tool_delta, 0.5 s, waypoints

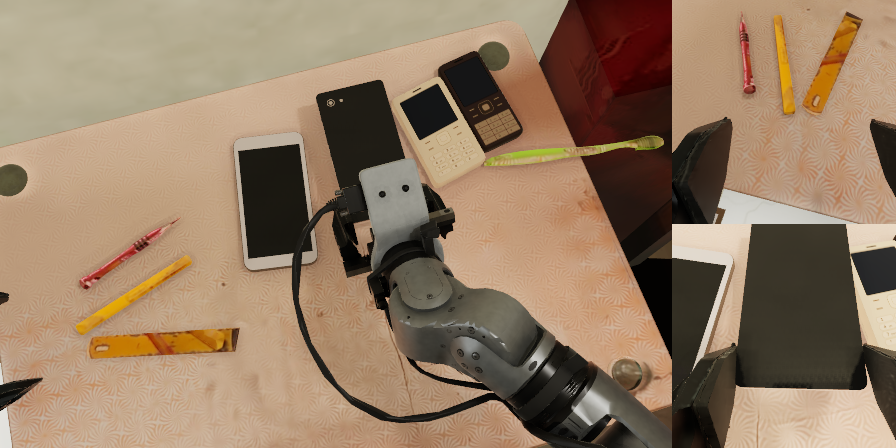R 43 690 264, -18 60 78, 96 -5 26, 71. L -283 663 123, 71 59 38, 48 -2 -88, 79. Camera 735, 0 94 33, 100 0 0

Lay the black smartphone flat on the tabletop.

R483492458561505462459 L500500500500500500501
